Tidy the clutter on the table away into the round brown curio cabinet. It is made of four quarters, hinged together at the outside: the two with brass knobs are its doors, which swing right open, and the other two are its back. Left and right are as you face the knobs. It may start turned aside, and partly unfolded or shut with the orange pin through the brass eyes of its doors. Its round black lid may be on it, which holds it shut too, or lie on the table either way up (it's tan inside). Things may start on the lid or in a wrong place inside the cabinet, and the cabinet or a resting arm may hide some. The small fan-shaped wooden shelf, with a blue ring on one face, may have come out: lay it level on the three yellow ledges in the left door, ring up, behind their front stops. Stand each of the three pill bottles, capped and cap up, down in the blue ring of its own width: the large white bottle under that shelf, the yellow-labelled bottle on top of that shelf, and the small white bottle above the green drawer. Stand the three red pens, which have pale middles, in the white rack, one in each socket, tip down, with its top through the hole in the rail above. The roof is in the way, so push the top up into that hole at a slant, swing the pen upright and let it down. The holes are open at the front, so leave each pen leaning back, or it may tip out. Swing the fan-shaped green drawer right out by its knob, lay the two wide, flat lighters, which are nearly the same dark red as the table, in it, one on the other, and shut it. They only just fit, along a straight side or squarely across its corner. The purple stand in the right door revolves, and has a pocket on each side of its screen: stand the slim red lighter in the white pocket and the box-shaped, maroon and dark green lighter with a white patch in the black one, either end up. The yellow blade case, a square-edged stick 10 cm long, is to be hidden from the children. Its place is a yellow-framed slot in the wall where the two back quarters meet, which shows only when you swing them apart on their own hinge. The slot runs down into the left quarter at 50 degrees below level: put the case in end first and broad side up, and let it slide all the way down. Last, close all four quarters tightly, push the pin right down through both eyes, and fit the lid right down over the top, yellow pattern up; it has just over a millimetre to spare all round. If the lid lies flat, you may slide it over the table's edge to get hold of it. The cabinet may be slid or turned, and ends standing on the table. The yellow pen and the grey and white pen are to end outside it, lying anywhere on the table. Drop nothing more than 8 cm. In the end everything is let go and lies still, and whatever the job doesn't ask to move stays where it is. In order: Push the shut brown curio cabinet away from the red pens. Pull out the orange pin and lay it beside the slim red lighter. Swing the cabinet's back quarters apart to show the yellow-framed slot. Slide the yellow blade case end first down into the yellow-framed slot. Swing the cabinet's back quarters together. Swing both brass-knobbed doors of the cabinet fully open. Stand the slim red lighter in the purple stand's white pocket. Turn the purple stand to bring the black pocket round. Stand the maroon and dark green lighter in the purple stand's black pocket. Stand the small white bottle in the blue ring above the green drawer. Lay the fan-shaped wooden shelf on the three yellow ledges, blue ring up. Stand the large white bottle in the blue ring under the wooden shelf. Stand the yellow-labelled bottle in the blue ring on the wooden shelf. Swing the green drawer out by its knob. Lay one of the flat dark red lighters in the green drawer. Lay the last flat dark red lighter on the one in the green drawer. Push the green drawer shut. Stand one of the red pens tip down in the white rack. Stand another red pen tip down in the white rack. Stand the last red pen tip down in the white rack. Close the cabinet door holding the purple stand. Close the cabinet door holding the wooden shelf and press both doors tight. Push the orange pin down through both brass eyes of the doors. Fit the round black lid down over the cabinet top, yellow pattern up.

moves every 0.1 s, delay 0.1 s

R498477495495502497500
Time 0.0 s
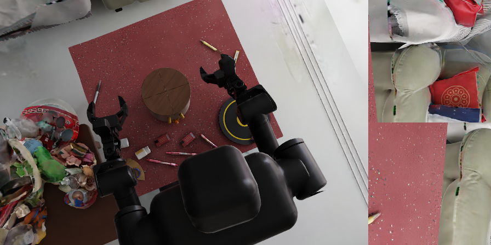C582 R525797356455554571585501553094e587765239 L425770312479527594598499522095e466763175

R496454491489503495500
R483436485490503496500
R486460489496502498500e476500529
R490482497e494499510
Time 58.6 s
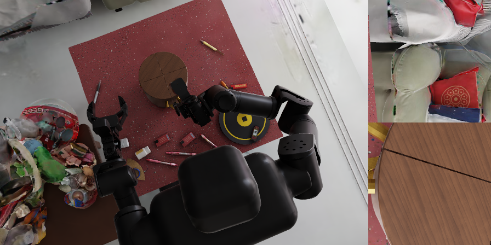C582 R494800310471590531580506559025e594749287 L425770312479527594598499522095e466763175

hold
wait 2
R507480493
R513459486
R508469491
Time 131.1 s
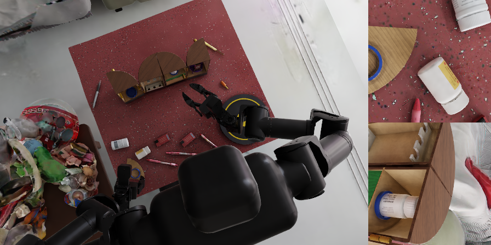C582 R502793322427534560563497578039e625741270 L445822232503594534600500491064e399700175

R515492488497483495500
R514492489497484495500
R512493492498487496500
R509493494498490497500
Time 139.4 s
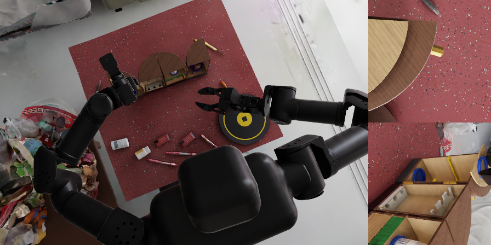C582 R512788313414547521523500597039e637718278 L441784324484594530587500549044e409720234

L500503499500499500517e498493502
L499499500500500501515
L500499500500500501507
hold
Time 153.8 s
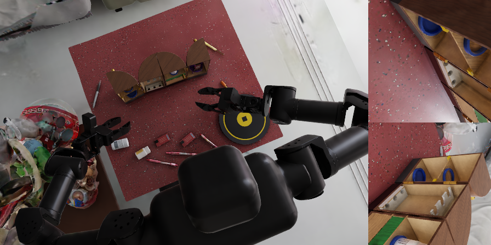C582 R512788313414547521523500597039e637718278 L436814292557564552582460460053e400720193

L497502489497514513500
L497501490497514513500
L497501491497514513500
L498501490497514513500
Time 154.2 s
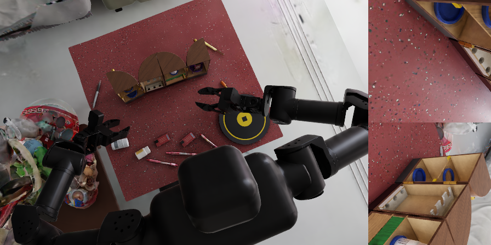C582 R512788313414547521523500597039e637718278 L435815288552577538579473445053e399717195

L498502490497514513500
L499502490497514513500
L499502490497514513500
L499502490497514512500
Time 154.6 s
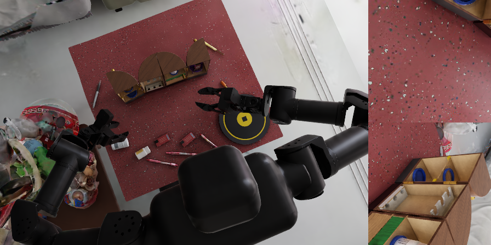C582 R512788313414547521523500597039e637718278 L433816283542587524571485431053e399716198

L499502490497514512500e501504506
L499502490497514513500e502504506
L501502490497514513500
L500502489496514513500
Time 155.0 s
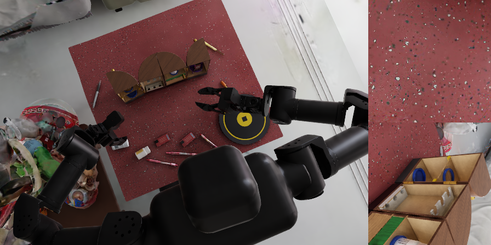C582 R512788313414547521523500597039e637718278 L431817279528595513558494419053e399716200

L499502489496514513500
L499503489497514512500
L499503489497514512500
L499503489496512512500
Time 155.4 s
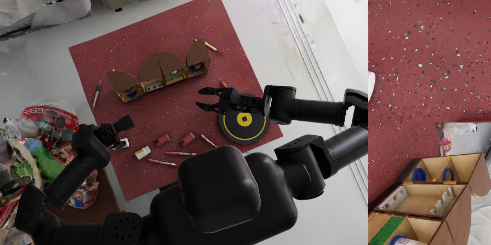C582 R512788313414547521523500597039e637718278 L430818275511599504541499409053e399716204

L500502491497511510500
L500502492498509508500
L499502492498509508500
L500502492497510509500
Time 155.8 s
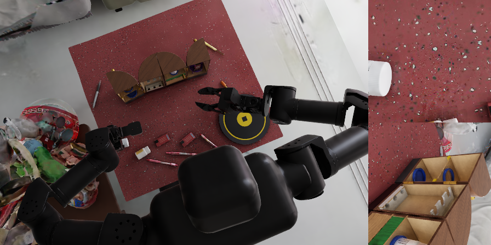C582 R512788313414547521523500597039e637718278 L429818272497600500527501404053e399717208

L499503492497509508500
L500502495498505504500
L500501497
hold
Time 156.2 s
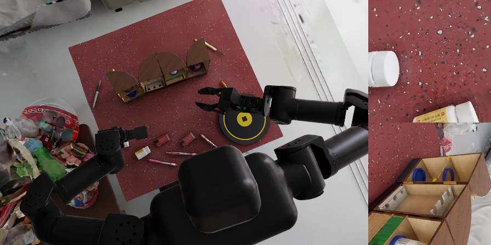C582 R512788313414547521523500597039e637718278 L429819270488599498518500402053e400717211

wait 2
L496514497500497500500
L491528495500494500500
L490533493499494501500
L493530495499497501500
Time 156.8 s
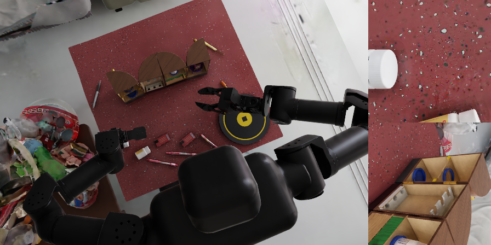C582 R512788313414547521523500597039e637718278 L427826269488599498522500403053e401720211

L497521497
L497514498
L499506500501499499469
L499503500500499500469
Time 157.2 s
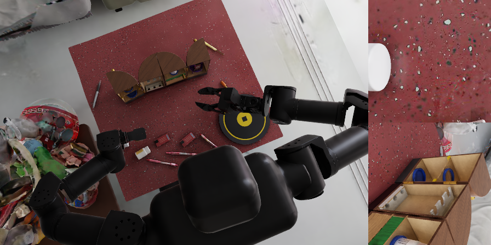C582 R512788313414547521523500597039e637718278 L426833268488599497524500403051e403723212

L499501499500500500475
L499501499500500500483
L499500499500500500483
L499500499500500500483
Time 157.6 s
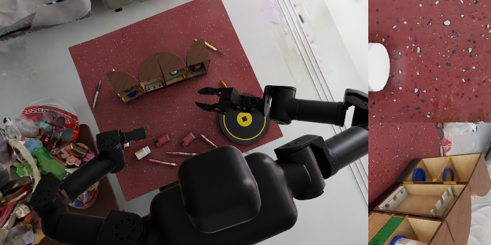C582 R512788313414547521523500597039e637718278 L426833268488599497524500403039e402723211

L500477500501499500490
L500454501502498499490
L503457511508494497490
L506471517513490495490
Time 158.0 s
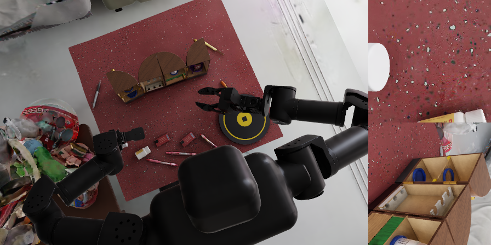C582 R512788313414547521523500597039e637718278 L426823269489599499527502404039e400719208

L508481514514489494490
L507484513514488494490
L507486514513488493490
L506486514513488493490
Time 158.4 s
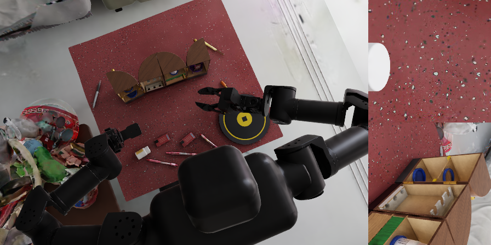C582 R512788313414547521523500597039e637718278 L429815275496598518543518411039e399717200

L505487515514488494490
L506489514514488494490
L507492513513488494490
L506493513513488494490
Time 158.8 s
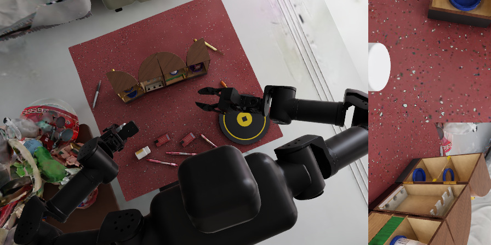C582 R512788313414547521523500597039e637718278 L431810281500593537559530425039e399717194

L506495514514489494490
L505497513514488494490
L504499511513488494490e506509486
L504500512512488494490e506511487
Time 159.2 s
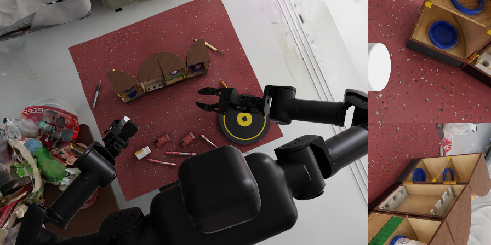C582 R512788313414547521523500597039e637718278 L434807288500583555573538444039e400719189

L506501512512488493490
L506501512513488493490
L505502512513488493490
L506503511513488493490
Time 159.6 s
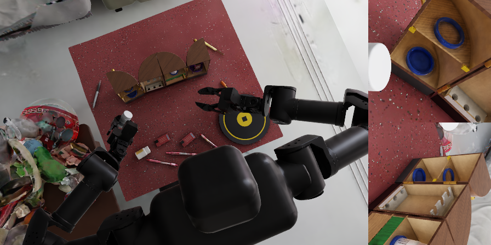C582 R512788313414547521523500597039e637718278 L436806294496571570585540465039e403724185

L505503511513488494490
L505504511512488494490
L506505512512488493490
L505505512513487493490
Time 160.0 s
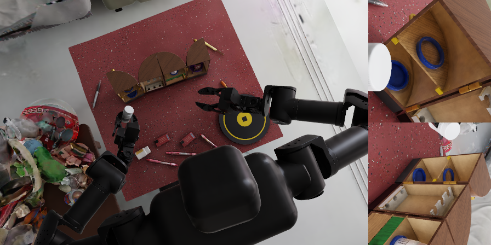C582 R512788313414547521523500597039e637718278 L439806300489557582592536487039e408732184

L505506512513487494490
L505508511513488494490
L506511511513488494490
L505514510512488494490
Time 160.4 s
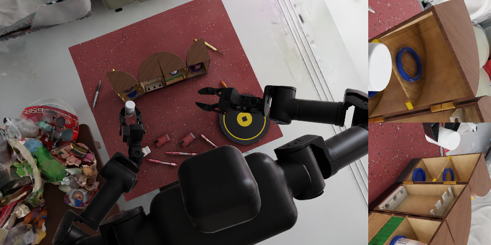C582 R512788313414547521523500597039e637718278 L441807306478540589595528511039e418744184

L506515511512488493490
L504516511512488494490
L504516510511488494490
L502515508510490495490e540523511
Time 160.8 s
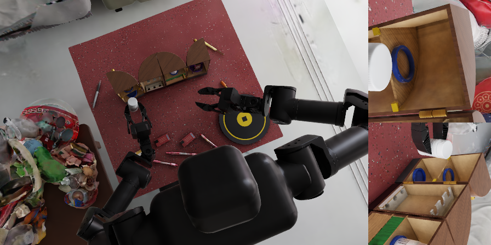C582 R512788313414547521523500597039e637718278 L444811311466526591594515531039e432756188

L500512507508492497490
L498509502503495498490
L498506502503496498490
L498504504505495498490
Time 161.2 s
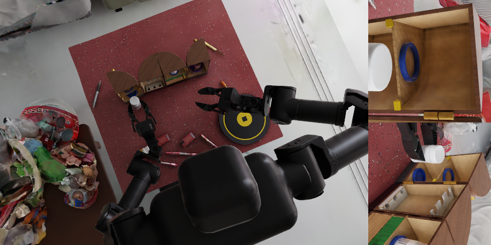C582 R512788313414547521523500597039e637718278 L445815314459519589591508540039e444762192

L501506505505495498490
L500506505504495498490
L499505504504495498490
L499504503504496499490
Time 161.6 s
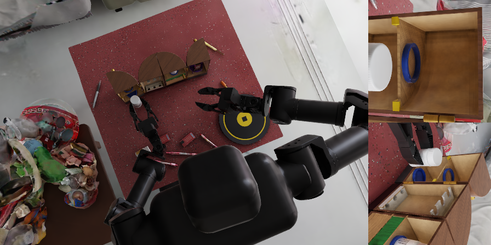C582 R512788313414547521523500597039e637718278 L446817316454514588589501546039e450765196

L498503501
L497502500
L497500500
L498499500
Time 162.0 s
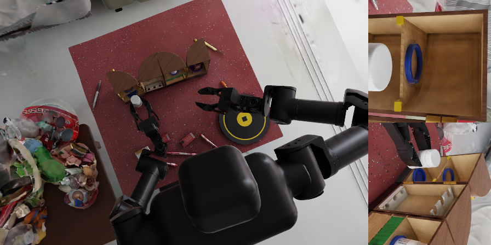C582 R512788313414547521523500597039e637718278 L446818316452512587588500548039e454766199

hold
hold
L498500500
L498500500
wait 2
L491501510
L486502518499500500490
L487500516
L491500514
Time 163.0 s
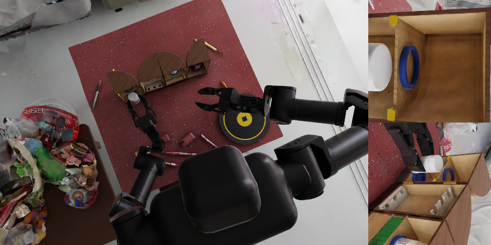C582 R512788313414547521523500597039e637718278 L442818321452512587588500548039e454765202

L493501514
L493499514
L494500511
L495501508
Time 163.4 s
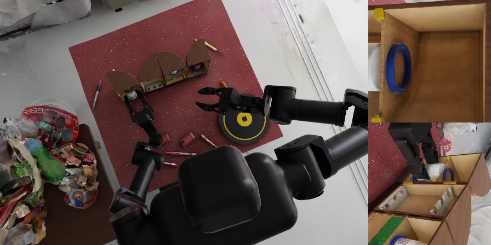C582 R512788313414547521523500597039e637718278 L440818326452513587588500548039e454765207

L496500506e495498508
L497500505e494498507
L498499505
L499500503
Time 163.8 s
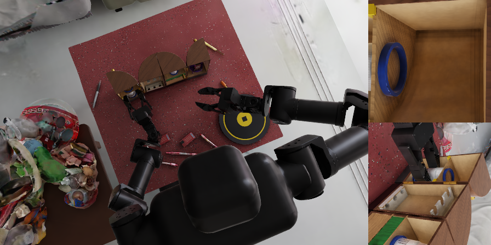C582 R512788313414547521523500597039e637718278 L438818328452513587587500549039e453765210

hold
L500503500
L500506500
L500505500
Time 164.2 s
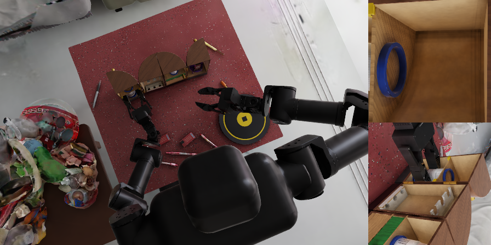C582 R512788313414547521523500597039e637718278 L438819329452512587588500548039e453765211

L500504500
L500504499
L500503498
L500503498
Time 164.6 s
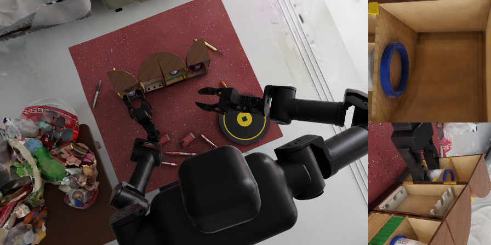C582 R512788313414547521523500597039e637718278 L438819329452512587588500548039e454765212

L500503498
L500503498
L500503498
L500503498
L500503498
L500503498
L500503498
L500503499
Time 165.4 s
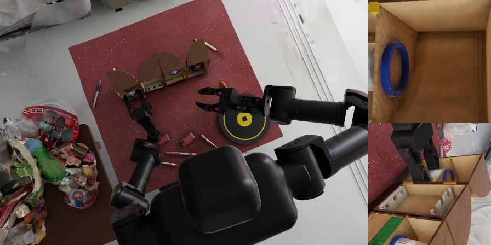C582 R512788313414547521523500597039e637718278 L438819329452512587588500548039e454765211

hold
L499498502
L499498502
L499498502500500500514
